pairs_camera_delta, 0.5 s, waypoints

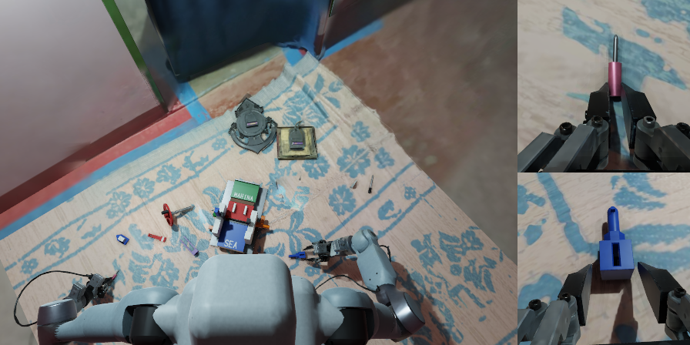R 209 368 1493, -70 32 64, -11 -93 35, 42. L -648 471 1473, 24 -12 96, 88 45 -16, 10. Camera 1555, 0 -35 -94

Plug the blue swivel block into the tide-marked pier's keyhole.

R: position x=-12 y=+4 z=+11 rotation rx=+0.2 ry=-0.1 rz=+0.0 grip=-1 | L: position x=+0 y=+0 z=+0 rotation rx=-0.1 ry=+0.0 rz=+0.0 grip=-10
